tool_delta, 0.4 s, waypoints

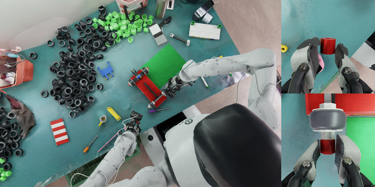R 188 1196 84, -39 85 -36, -67 0 74, 23. L -32 1165 -139, 20 91 36, 91 -3 -42, 22. Camera 1265, 0 100 4, 100 0 0

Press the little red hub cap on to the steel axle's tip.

R500500500500500500477 L547507532486507534478
